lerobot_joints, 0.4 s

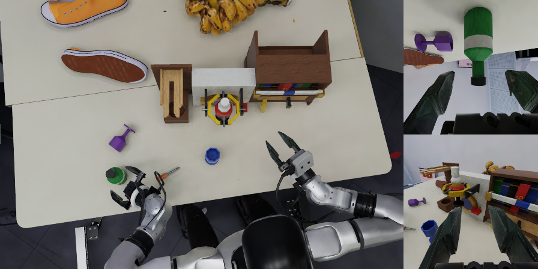R joints -2 -93 23 -59 67 -14 -38, 263 -105 205, 91 41 -9, 41 -91 0, 38. L joints -20 97 -54 -38 77 33 -71, 257 332 100, 60 60 -52, -71 71 0, 74. Camera 140 118 1106, 19 -4 -98, -21 -98 0
{"right_j1.pos": -2.3, "right_j2.pos": -92.6, "right_j3.pos": 23.1, "right_j4.pos": -58.9, "right_j5.pos": 66.8, "right_j6.pos": -14.3, "right_j7.pos": -37.5, "right_grip.pos": 46, "left_j1.pos": -20.3, "left_j2.pos": 97.3, "left_j3.pos": -53.7, "left_j4.pos": -37.6, "left_j5.pos": 76.6, "left_j6.pos": 33.2, "left_j7.pos": -70.8, "left_grip.pos": 90}

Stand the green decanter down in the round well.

{"right_j1.pos": -2.3, "right_j2.pos": -92.6, "right_j3.pos": 23.1, "right_j4.pos": -58.9, "right_j5.pos": 66.8, "right_j6.pos": -14.3, "right_j7.pos": -37.5, "right_grip.pos": 48, "left_j1.pos": -15.1, "left_j2.pos": 96.6, "left_j3.pos": -56.8, "left_j4.pos": -36.3, "left_j5.pos": 83.2, "left_j6.pos": 37.3, "left_j7.pos": -66.0, "left_grip.pos": 91}
